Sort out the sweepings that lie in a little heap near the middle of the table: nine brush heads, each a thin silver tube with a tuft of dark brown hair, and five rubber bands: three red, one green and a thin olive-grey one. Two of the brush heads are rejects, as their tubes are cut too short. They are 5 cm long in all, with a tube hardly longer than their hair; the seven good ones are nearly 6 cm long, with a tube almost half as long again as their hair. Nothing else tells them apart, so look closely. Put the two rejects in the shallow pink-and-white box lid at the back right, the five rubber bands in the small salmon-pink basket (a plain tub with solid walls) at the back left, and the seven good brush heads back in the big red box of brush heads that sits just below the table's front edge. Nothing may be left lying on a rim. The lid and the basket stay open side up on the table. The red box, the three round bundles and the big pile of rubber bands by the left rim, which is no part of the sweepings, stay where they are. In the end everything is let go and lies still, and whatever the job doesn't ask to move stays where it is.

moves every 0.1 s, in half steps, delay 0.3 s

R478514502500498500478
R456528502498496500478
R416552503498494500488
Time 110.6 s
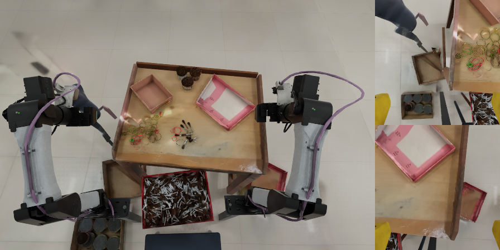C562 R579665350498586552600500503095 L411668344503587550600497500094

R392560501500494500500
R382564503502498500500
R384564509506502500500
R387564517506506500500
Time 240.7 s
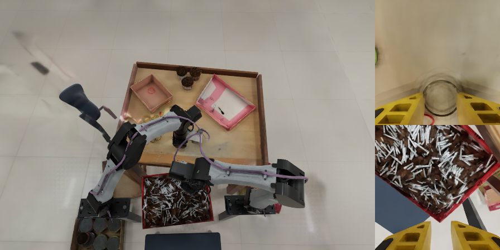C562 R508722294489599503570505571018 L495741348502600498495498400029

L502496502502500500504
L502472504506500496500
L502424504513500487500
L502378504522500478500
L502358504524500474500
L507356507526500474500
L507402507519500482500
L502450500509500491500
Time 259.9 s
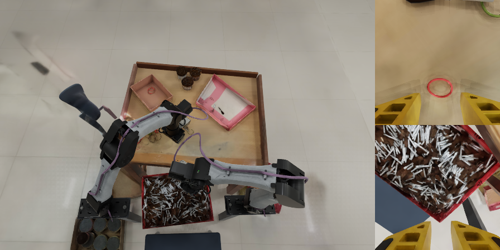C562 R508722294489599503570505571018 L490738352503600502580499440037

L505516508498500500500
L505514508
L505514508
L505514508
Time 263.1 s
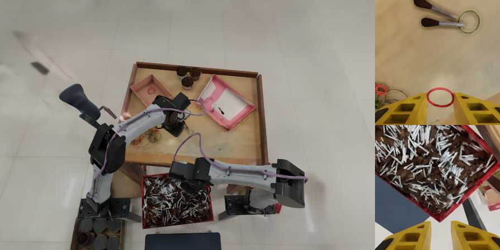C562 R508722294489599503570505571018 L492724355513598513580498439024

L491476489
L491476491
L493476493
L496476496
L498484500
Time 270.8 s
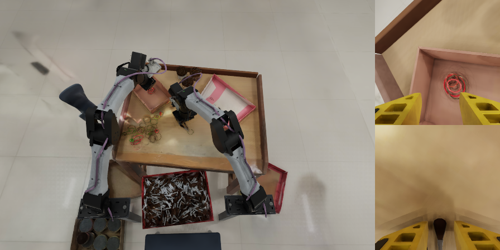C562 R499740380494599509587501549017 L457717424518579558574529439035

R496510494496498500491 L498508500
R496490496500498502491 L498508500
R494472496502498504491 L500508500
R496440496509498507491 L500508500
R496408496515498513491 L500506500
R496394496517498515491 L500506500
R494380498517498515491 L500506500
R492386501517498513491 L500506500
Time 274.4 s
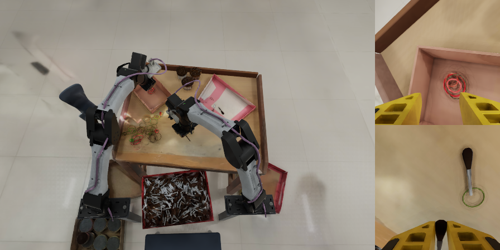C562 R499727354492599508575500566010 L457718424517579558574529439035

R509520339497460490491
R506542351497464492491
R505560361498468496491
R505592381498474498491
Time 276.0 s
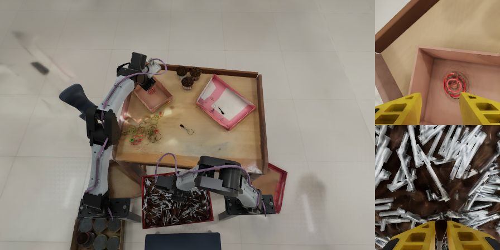C562 R498769293499600500530500596010 L457718424517579558574529439035

R519508492
R517506493
R514504495
R508502497
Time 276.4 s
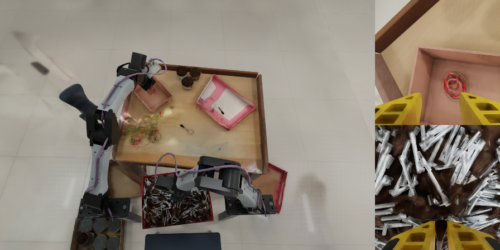C562 R497769293497600501530500595010 L457718424517579558574529439035

R506502500
R504500500
hold
hold
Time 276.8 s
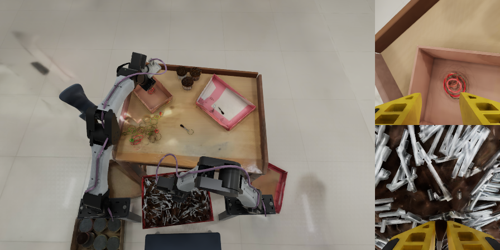C562 R498770293498600500531500595010 L457718424517579558574529439035

hold
R502500500500498500514
R502500500500498500512
R502500500500498500509
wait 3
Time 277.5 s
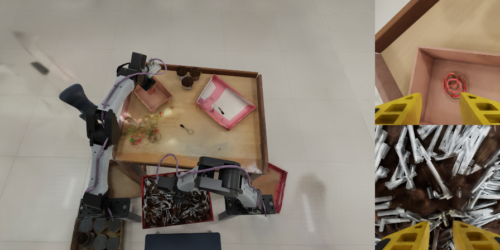C562 R499770293499600500531500595021 L457718424517579558574529439035

R498474500
R498448502
R497396508500500502500
R489350515502502506500
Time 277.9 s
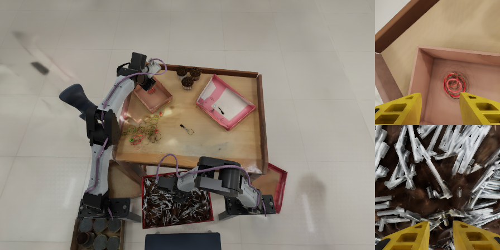C562 R499770293499600500531500595021 L457718424517579558574529439035

R483326533503504508500
R490326551502508504500
R509354582502514498500
R524376602502516494500
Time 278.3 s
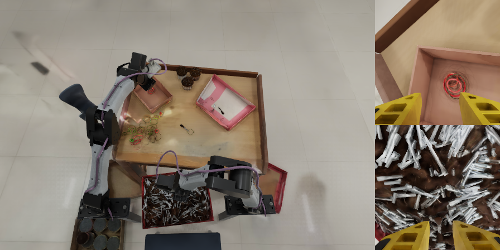C562 R499757293499600500531500595021 L457718424517579558574529439035

R530404622502518494500
R525420636504518498500
R520440645504518500500
R514460649504518500500
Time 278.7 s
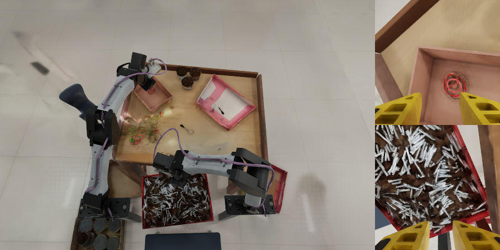C562 R496735307496600501540500592021 L457718424517579558574529439035

R514482651504518498500
R512492652504518500500
R510498654504518502500
R508504656504518504500
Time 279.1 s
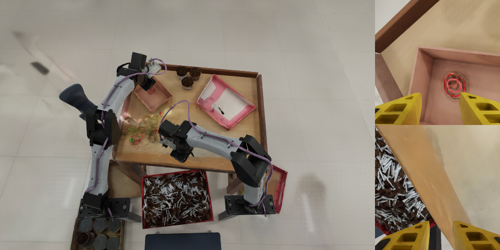C562 R498726328495600503551500586021 L457718424517579558574529439035

R507508634504516504500
R507512610504514502500
R504506570502508500500
R502500550502506502500
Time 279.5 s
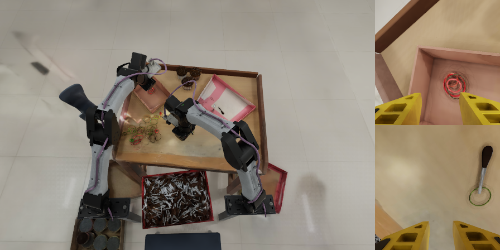C562 R499728354495600505562500578021 L457718424517579558574529439035

R500494528
R501492516
R501492512
R499494514
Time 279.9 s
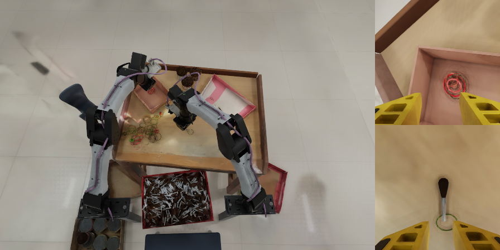C562 R500731368495600506568499574021 L457718424517579558574529439035

R499494514
R499492514
R499494512
R501496508
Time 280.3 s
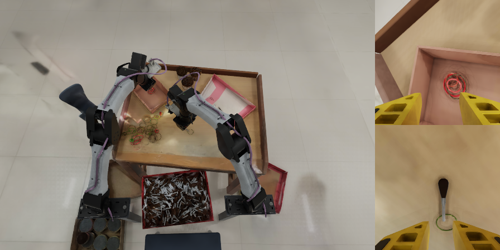C562 R500731368495600506568499574021 L457718424517579558574529439035

hold
hold
hold
hold
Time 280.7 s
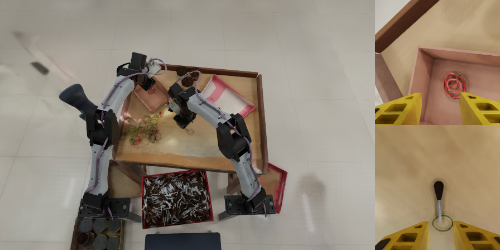C562 R500730370494600507568499573021 L457718424517579558574529439035

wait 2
R498520500498500496500
R498542498494498494500
R500554498491498493500
R502554496491498493500
R498538498496500494500
R496524502498500498500
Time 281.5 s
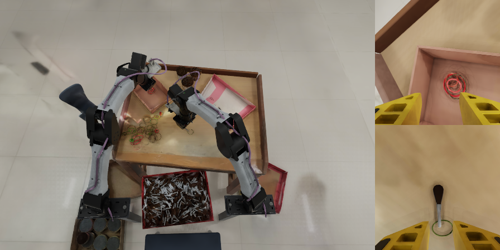C562 R500732370495600506568499574021 L457718424517579558574529439035

R494514504
R494512502500500500500
R496512502
R498514500
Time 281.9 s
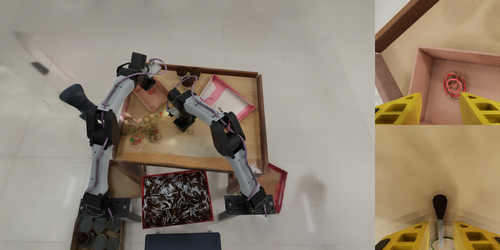C562 R501740369499600500567501574021 L457718424517579558574529439035

R498514498
R498514498
R498514498
R498514498
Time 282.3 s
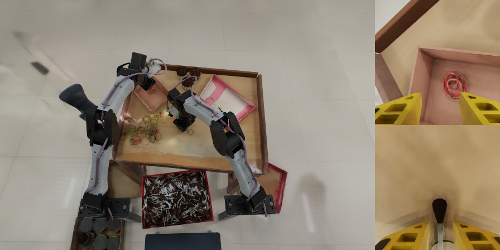C562 R501741369499600500567501574021 L457718424517579558574529439035

R498514498
R500514498
R500514496
R500514496
R502514498
R502512498
R502512498
R500514496
R502514496
R502514498498500498479
R502514498498500498479
R499514492496500498493
R503512492496500496494
R503512492496500496494
R502494494498500500494
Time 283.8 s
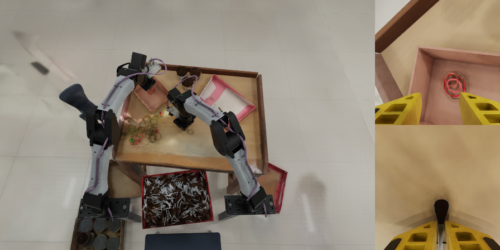C562 R501741370499600501568500574008 L457718424517579558574529439035

R502474494502500502494
R502442494508500505494
R502410494513500511494
R500396496517500513494
R498384500519500515494
R496400504517500513494
R496424502513500509494
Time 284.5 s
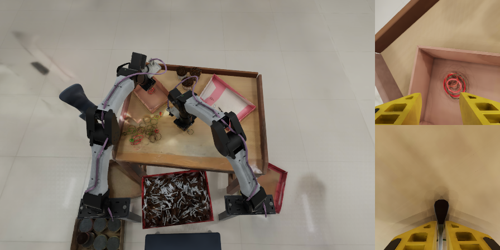C562 R501739370498600502568500574008 L457718424517579558574529439035

R498446500508500505494
R500452498506500506494
R500452498506500506494
R500452498506500506494
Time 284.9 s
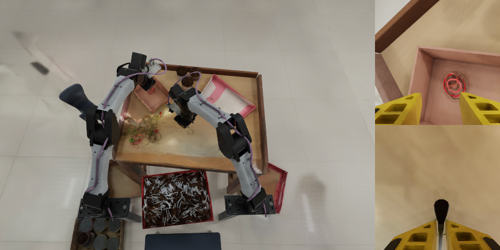C562 R501732370494600507568499574008 L457718424517579558574529439035

R500456498506500504494
R500464498
R500480498
R500494500
hold
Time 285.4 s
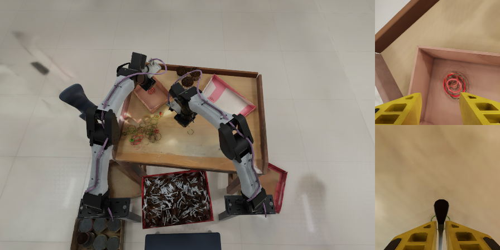C562 R501727370492599510568498574008 L457718424517579558574529439035

R496500504
R496500504
R498502504
R500506502
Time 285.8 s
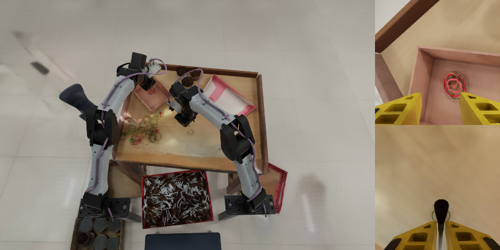C562 R501725370492599509568498574008 L457718424517579558574529439035

R500506504
R500504504
R500504502
R500506502
R500506500
R500506500
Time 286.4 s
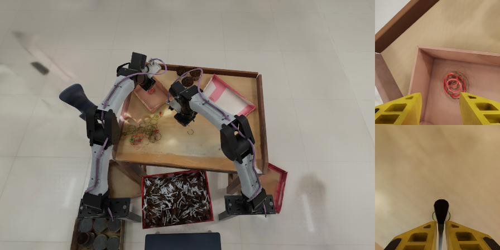C562 R501725370491599510568498574008 L457718424517579558574529439035

R502504472498496498494 L517492483496498498506
R502500446498494498494 L535486463492498499506
R506494395496488496494 L564484425482496499500
R503472361500484498494 L594478390474496498500
R500462348504482500494 L608478367470494498500
R498466350504482502494 L607472361472492496500
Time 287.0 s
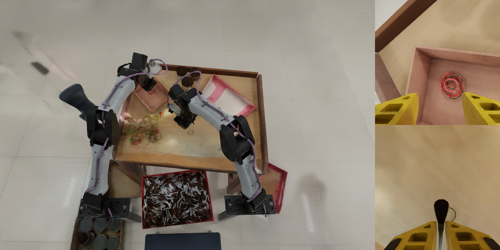C562 R501728365493600507566499575008 L459719423517581557574527439040

R500494354502484502494 L593484364472486498500
R506518355500486498494 L582502369472484498500
R509542357498488496494 L578518373470482500500
R505554361500490498494 L578526371470482500500
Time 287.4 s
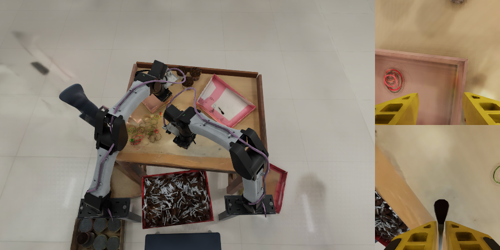C562 R501724338495600505555499583008 L479720404519588543572517433040

R504570373500492502494 L580526375470482500500
R503582381500494504494 L582534373470484502500
R498596396500496506494 L567532390472484502500
R490606402501496508494 L553536405472484504500
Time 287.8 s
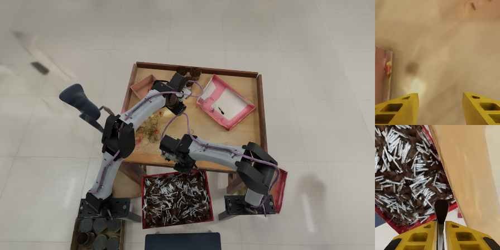C562 R503731312499600502544499590008 L496725384518593531574507433040

R487620411501498508494 L531534433476486506500
R489636417498498504494 L516526453480488506500
R493624434 L502510474486490503500
R490606449499502508494 L495500484492492503500
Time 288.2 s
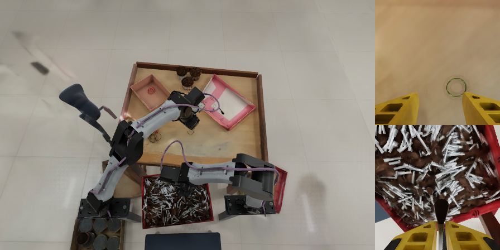C562 R504746293501600501537498593008 L510728368518596522576501435040

R485570467499504510494 L495498488494494502500
R486550477499504510494 L493498491494496502500
R493528489498504506494 L493498491494496502500
R504518494 L493498491494496502500
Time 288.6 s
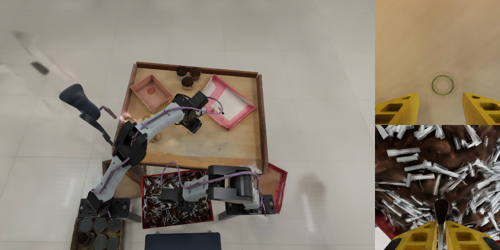C562 R505764283503600502533498594008 L511731365516597518578498437040

R512512497 L495500492
R518512497 L496500494
R522512496498502494494 L498502496
R522512496498502494494 L500504498
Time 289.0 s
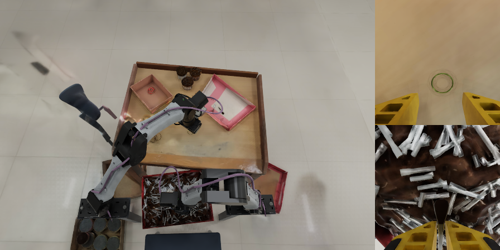C562 R502768281497600502534499594008 L511730364516597517579498439040

R520510496498502494494
R514506497
R506502498
hold
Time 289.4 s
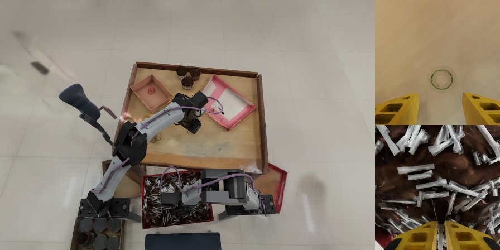C562 R503769281498600502534499594008 L510730363515598516580498439040

hold
hold
hold
R500500500500500500514 L502520500498502502500
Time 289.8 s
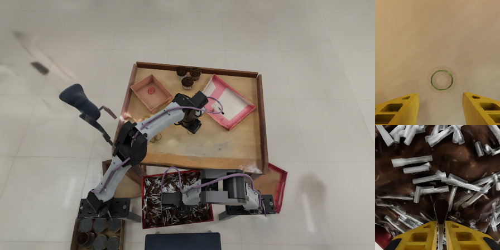C562 R504770280499600501535499594008 L510730363515598515580498439040

R500500500500500500512 L504542502496504506500
R500474500500500502509 L506552502494504506500
R500450500500500504500 L504554502494504506500
R498400500501500508500 L502536500496504504500
R494358500501500510500 L504520502
R496334500501500510500 L506510504500504500500
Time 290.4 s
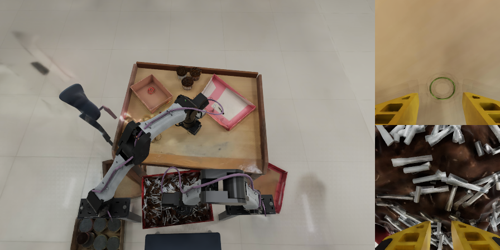C562 R504770280499600501535499594019 L511737364512598513580498440040

R502332500 L506508504
R510336501500500500500 L504512502
R518340501500500496500 L500514498
R524360500500500496500 L500514498
